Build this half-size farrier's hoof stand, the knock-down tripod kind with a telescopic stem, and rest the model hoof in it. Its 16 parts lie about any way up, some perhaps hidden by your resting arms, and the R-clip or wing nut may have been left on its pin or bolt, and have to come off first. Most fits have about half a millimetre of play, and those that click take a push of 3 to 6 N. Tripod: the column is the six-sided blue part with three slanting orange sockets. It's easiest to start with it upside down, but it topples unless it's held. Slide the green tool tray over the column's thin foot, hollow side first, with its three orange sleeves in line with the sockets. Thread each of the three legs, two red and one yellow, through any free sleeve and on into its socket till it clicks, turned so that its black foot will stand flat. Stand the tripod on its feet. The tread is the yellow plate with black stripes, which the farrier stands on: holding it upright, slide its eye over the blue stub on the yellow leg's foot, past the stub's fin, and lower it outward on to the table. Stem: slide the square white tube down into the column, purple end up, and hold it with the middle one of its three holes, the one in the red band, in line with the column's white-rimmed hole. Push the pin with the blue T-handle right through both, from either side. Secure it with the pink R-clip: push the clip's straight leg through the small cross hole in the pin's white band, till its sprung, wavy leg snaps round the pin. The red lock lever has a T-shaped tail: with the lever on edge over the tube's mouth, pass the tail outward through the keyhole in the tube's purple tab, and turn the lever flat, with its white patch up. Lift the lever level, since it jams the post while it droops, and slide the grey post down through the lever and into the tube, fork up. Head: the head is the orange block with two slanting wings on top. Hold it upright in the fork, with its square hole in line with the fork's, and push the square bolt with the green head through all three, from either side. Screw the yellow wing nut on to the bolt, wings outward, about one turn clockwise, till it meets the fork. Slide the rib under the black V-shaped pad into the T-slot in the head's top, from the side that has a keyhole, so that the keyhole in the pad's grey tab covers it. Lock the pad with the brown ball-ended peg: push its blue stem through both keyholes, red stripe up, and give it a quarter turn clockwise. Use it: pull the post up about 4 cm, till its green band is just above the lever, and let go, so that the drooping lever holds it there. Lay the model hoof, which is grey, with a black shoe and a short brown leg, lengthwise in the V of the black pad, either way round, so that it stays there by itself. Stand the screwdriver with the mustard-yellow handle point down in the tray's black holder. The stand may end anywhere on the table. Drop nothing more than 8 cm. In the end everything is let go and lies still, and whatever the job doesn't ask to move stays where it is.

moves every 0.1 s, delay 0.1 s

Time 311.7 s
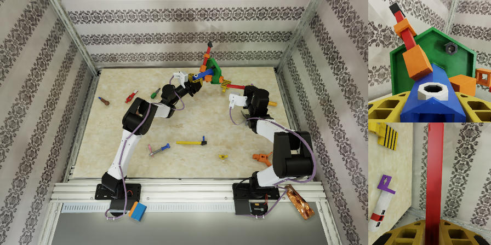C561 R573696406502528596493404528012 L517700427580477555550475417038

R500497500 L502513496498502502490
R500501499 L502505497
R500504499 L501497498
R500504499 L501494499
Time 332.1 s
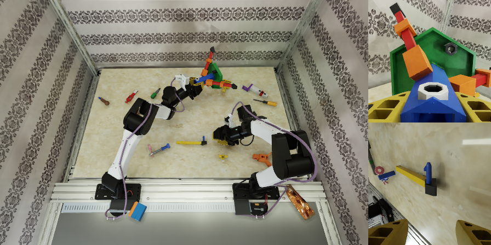C561 R533725350427569501569572493044 L519705425583481553547473416038

R487509510505500500492
R487511509504500500492
R489513509503500499492
R490513509503500499494
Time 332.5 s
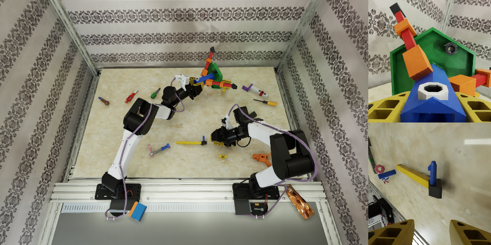C561 R529726350427568501568573494032 L519705425583481553547473416038

R491512509504501499500
R492512509504501498500
R492512509503501498500
R494511511503501498500
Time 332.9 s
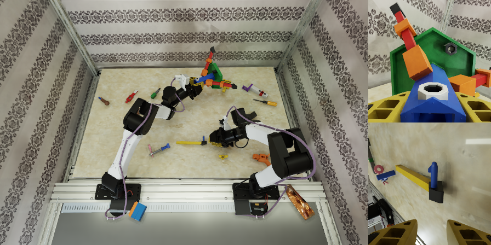C561 R527728350426567501567574494028 L519705425583481553547473416038

R496510510503501498500
R498509509504501497500
R498508508504500497500
R498508508503500497500
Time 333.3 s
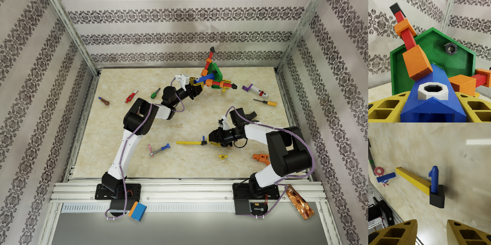C561 R526729351426567502567574494028 L519705425583481553547473416038

R498507508503500497500
R499506507503500498500
R499502506503500499500
R499500505
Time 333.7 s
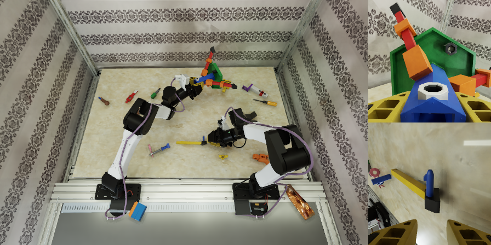C561 R526731351427568502568573495028 L519705425583481553547473416038

R499500503
hold
hold
hold
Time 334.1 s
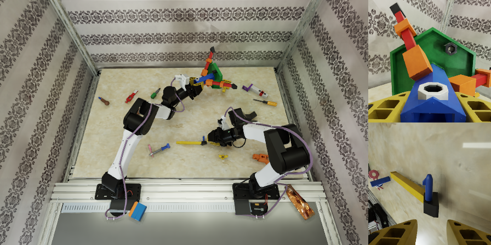C561 R526731352427569503569573496028 L519705425583481553547473416038

hold
hold
hold
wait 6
R499500499
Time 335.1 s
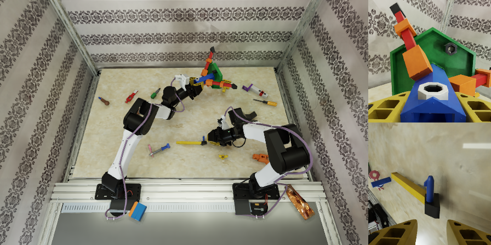C561 R526731353427569504569573496028 L519705425583481553547473416038

R499501499
R496503499
R495505500
R492508501
R492509502
R495507502
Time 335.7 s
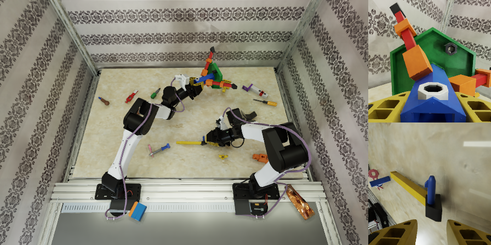C561 R524732352427568502568573496028 L519705425583481553547473416038

R496507502
R496508501
R496509500
R497510499
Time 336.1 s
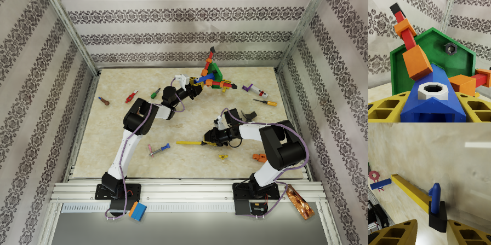C561 R522733353427568502568574497028 L519705425583481553547473416038

R497511499
R499510499
R500509498
R501508497
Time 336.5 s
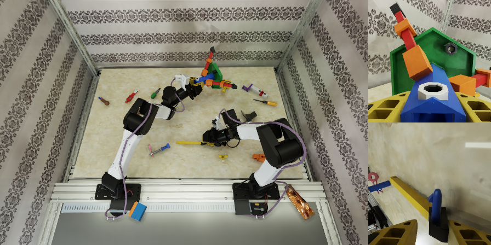C561 R520734353426568503568574497028 L519705425583481553547473416038

R502508497
R502508496
R503507496
R503507495
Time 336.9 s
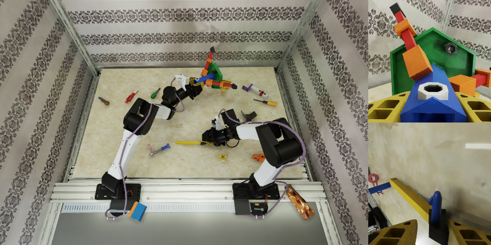C561 R519735354426568503568574497028 L519705425583481553547473416038

R504507495
R504507495
R503506496
R502504498
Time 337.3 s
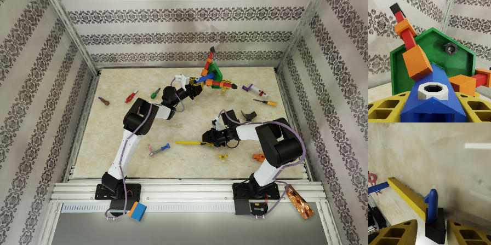C561 R520736353427568503568573497028 L519705425583481553547473416038

R501502499
hold
hold
hold
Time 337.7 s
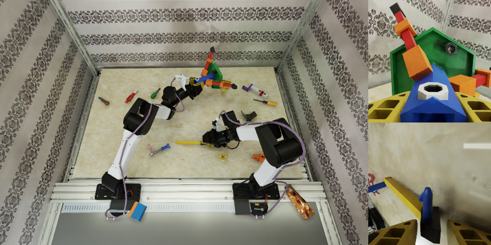C561 R520736353427569504568573496028 L519705425583481553547473416038

hold
R500500500500500500473
R500500500500500500473
R501501499499500499484
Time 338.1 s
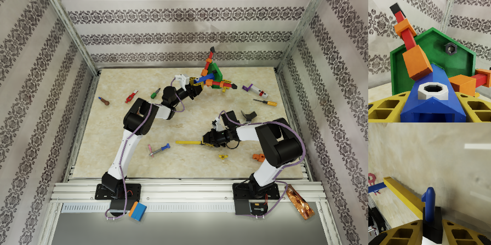C561 R520736353427568504568573497017 L519705425583481553547473416038

R501501499499501499484
R501501499499501499484
R502493500
R502486500
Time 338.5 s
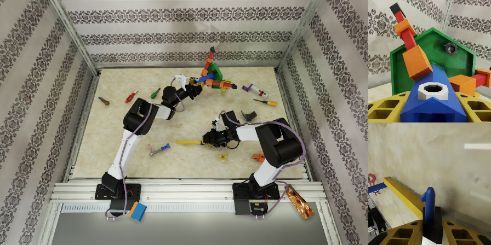C561 R520736353427568504568573497017 L519705425583481553547473416038

R502479500
R502471501
R500472504
R497476507503500502490
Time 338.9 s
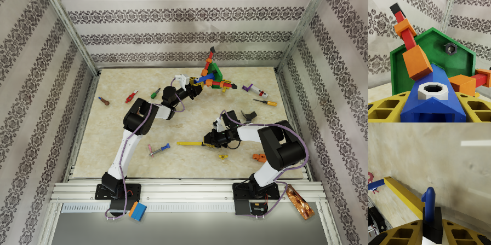C561 R521734351429570503570571494017 L519705425583481553547473416038

R497482506502500503490
R497484505502500503490
R497484506503500503490
R496484506503500503490
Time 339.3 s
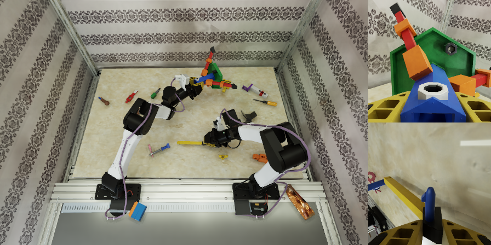C561 R521733351430571502571570494017 L519705425583481553547473416038

R496484507503500503490
R497488506502500503490
R498494502
R499498499
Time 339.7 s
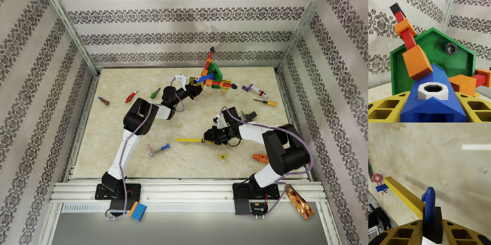C561 R521729353429570505570572496017 L519705425583481553547473416038

R498499497
R499499498
hold
hold
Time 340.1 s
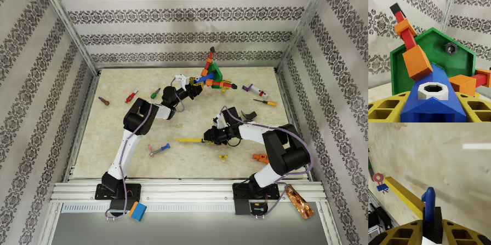C561 R520729353428569504569572495017 L519704425583481553547473416038

hold
hold
hold
hold
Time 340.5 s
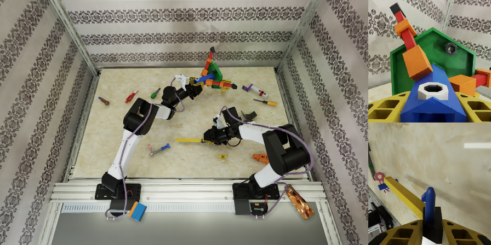C561 R520729353427569504569573495017 L519704425583481553547473416038

L497500500497500499490
L495500500494500498490
L488499499485500495490
L481498499477500493490
R501499501503500499490 L471496499467501490490
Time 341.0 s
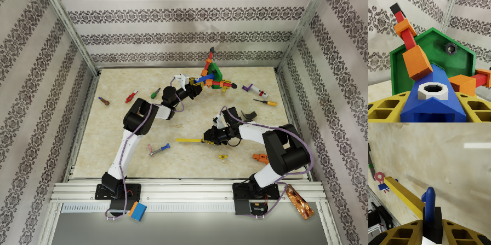C561 R520729353427569504569573495017 L519706425583482553546466418038

R501497503506501498490 L465488501462500487490
R503491507513504495490 L462479502459500485490
R506487511520507492490 L463478499458501484490
R509484515527511489490 L466484495456503484490
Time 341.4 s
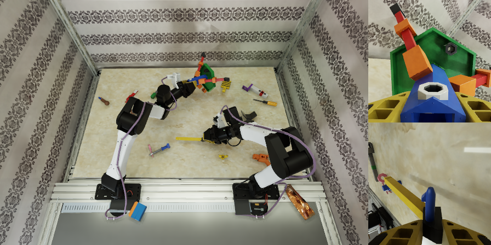C561 R520726353428569509569572499017 L509705426580492559541435436038

R510482521532513487490 L468493492453505485490
R512481527535516486490 L470501489451506486490
R513479532537518486490 L470505487449507486490
R515477534538519486490 L471506485449508486490
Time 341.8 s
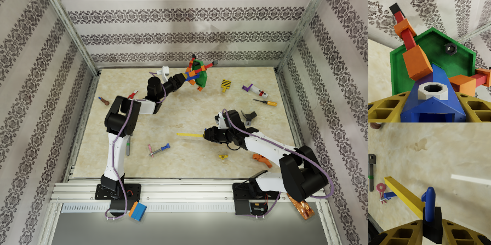C561 R521719355436570532576563514017 L498699428579501562528410466038

R516473536540520486490 L471505483449508485490
R517469537541520487490 L472502481450508484490
R518465538543520487490 L473499480450508484490
R519462538545521487490 L475493480452509484490
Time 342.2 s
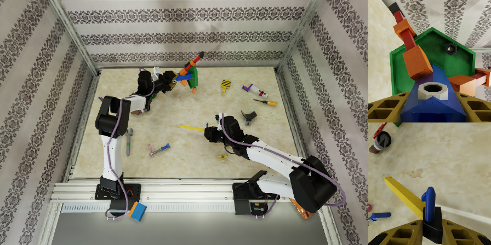C561 R523714359449562559585548523017 L487701428580516558513401509038

R518458537546521488490 L477487481455509483490
R518453536546521489490 L483483480463509485490
R519451535546521489490 L488483478469509487490
R518455538541520491490 L497484477478510491490
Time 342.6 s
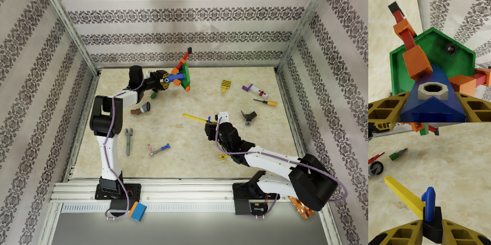C561 R525708366463542583592527527017 L478702429583524551498411545038

R516457539537519493490 L502485477484510493490
R514461535529515497490 L505485478490510495490
R513464529523513500490 L504485479493509496490
R512466521518511503490 L503484481495508497490
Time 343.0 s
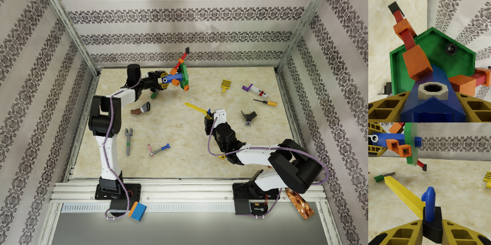C561 R526704375473523594596510525017 L477702428585526547495417556038

R509470515514509504490 L503484482495508497490
R508475511511508504490 L503485483496508497490
R508478510510508503490 L502490487497506498490
R508480509509508503490 L502498491497505499490
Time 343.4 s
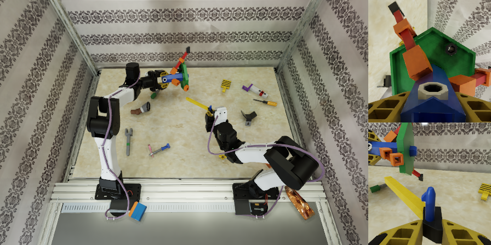C561 R526701377475517595597508524017 L477697425587525543496418557038

R508482509508508503490 L501505494496503499490
R508483507507507503490 L500509497497501500490
R506486505506506503490 L500508499
R504490503504504503490 L499507500
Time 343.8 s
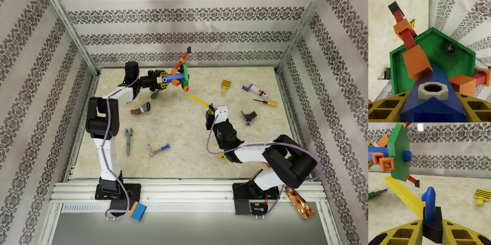C561 R528698379479512597598508520017 L478696423589525539497419559038

R502495502502502502490 L499507501
L499507500
L500507500
R499502499 L500507500
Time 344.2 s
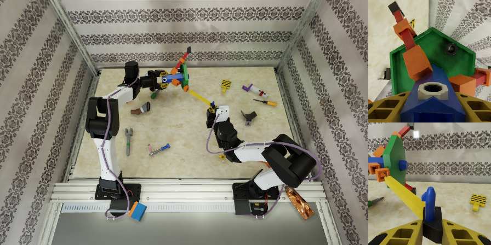C561 R529696379482508598598509517017 L478696423589525539496419559038

R499502499 L500507500
R499502499 L500507500
R499502499 L500507500
R499502499 L500506500
R499502499 L500506500
R499502499 L500505501
R499502499 L500504501
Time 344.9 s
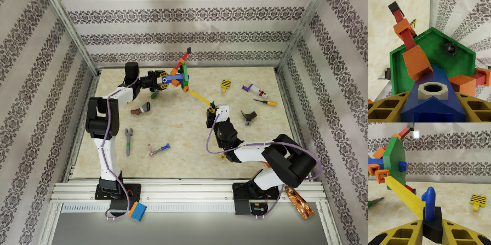C561 R529696379482508598598509517017 L478696423589525539497420559038

L500503502
R499502500 L500503502
L500502502
L500502502
L500502502
L500502501
L500502501
L500502501
L500502501
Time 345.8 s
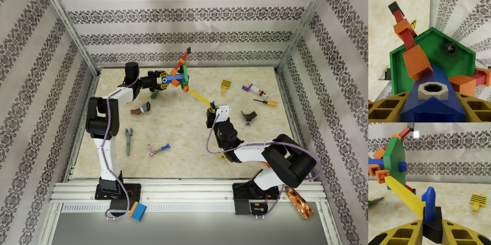C561 R529696379482508598598509517017 L478697423588525540496419559038

L500502500
L500501500
L500501500
hold
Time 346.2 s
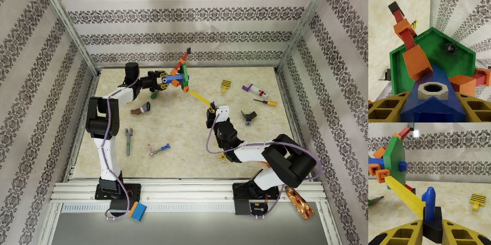C561 R529696379482509598598509517017 L478697423588525540496419559038

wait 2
R500501501
R498501502499499501490
R496501503
R495500503
R494501503
R495501502
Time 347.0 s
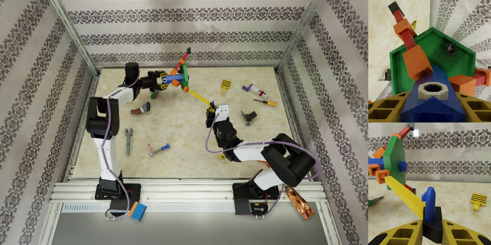C561 R528696380482509598598509517017 L478697423588525540496419559038

R496501501
R497499500
R497500499
R497500499
R497500499
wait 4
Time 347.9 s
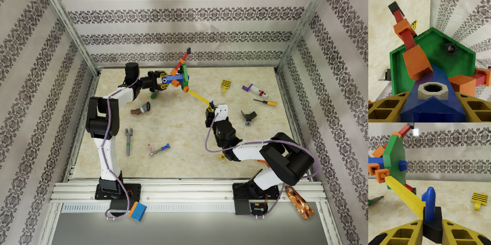C561 R528697381482510598598510517017 L478697423588525540496420559038

R499499501
R498499501
R497499501
R496499500
R497498500501499500490
R497498499
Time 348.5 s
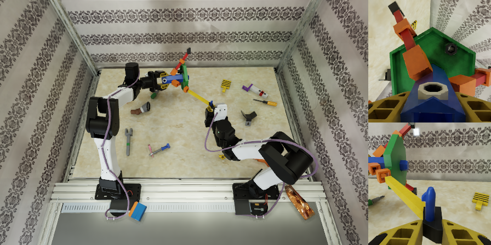C561 R527697381482510598598510517017 L478697423588525540496420559038

R498498499
R498498499
R498498499
R498497499
R498497499
R499497499
R499497500
R500497500
R500498500
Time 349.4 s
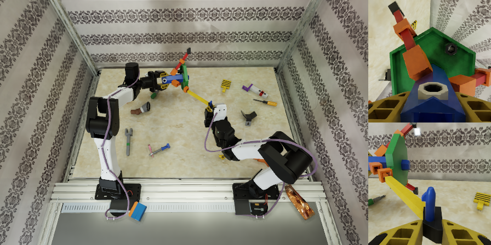C561 R526697381481510598598510518017 L478697423588525540497419559038

hold
hold
hold
hold
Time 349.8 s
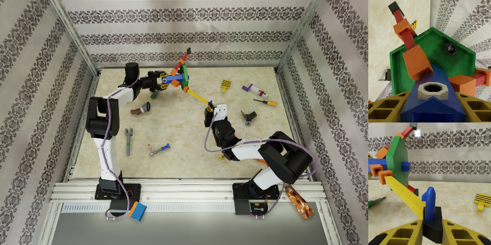C561 R526697381481509598598510518017 L478697423588525540497419559038

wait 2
R500501500
R499501501
R498501501
R497500502
R496499503
R496497504
R496498504
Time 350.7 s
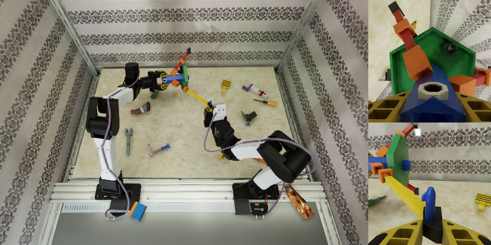C561 R526697381481510598598510518017 L478697423588525540497419559038

R497499503
R497499503
R498499503
R499499502
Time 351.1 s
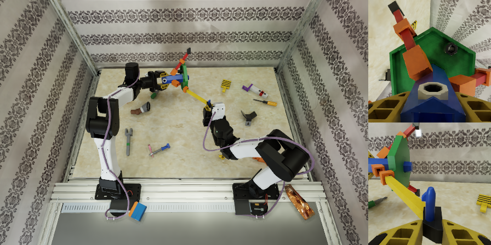C561 R524697382481509598598510518017 L478697423588525540497419559038

hold
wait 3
R499500501500500500506
R499501502
R498501502
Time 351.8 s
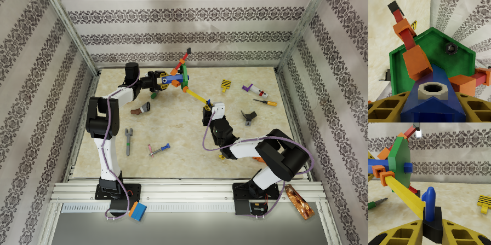C561 R524696383481509598598510519017 L478697423588525540497419559038

R498500503
R497499503
R496499504
R495500504
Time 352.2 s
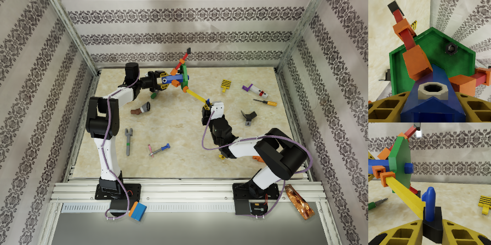C561 R523696383481509598598510519017 L478697423588525540497419559038

R494500504500501499500
R494500504
R494500505
R494500505
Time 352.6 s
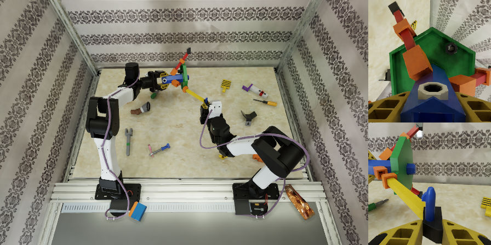C561 R521696385480509598598509519017 L478697423588525540497419559038

R494500504
R494500504
R494500504
R494501505
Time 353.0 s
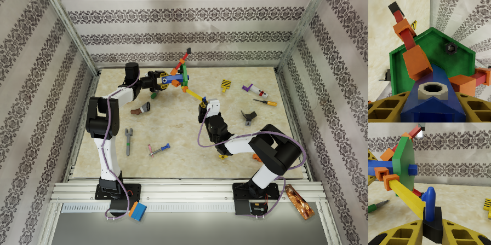C561 R519696387480509598598509519017 L478697423588525540497419559038

R493501505
R493501505
R493502505
R496502503
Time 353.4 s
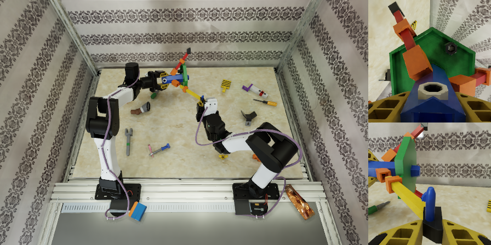C561 R517696388480509598598509519017 L478697423588525540497419559038

R496502503
R496502503
R496502503
R497502502
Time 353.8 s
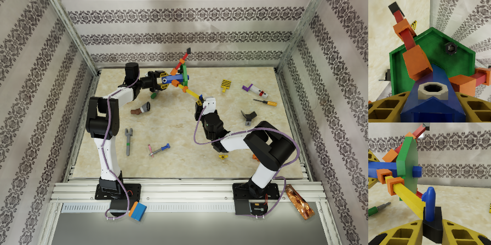C561 R515696390480509598598509519017 L478697423588525540497419559038

R499502501
R499502500
R500502500
R500502500
R500502500
R500502500
R500502500
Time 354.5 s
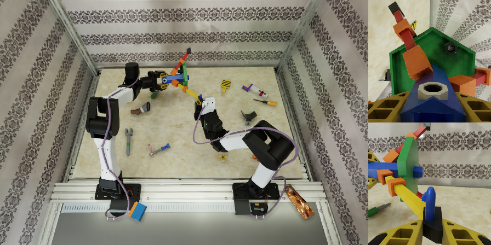C561 R515696390481508598598509519017 L478697423588525540497419559038

R500502500
R500502500
R500502500
R500502500
R501502500
R501502500
R501502500
hold
R500502501
R499502502
R498501503
R498501504
R498501504
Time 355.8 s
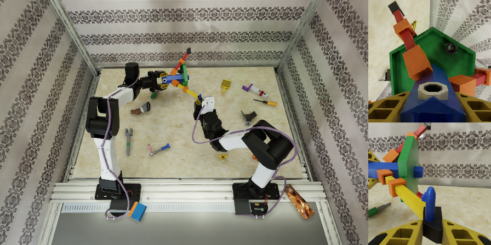C561 R514697390481509598598509519017 L478697423588525540497419559038

R498501505500500501500
R496501505
R495501505
R494500505
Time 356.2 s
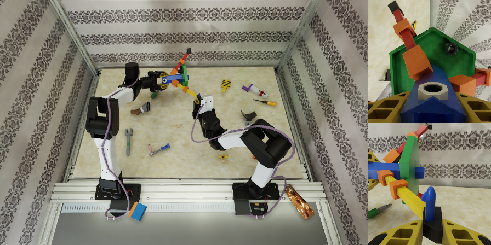C561 R513697392481509598598509519017 L477697423588525540497419559038

R494500505 L501500500
R493500505 L501500499
R493500504 L502499499
R493499504 L503499498499501500490
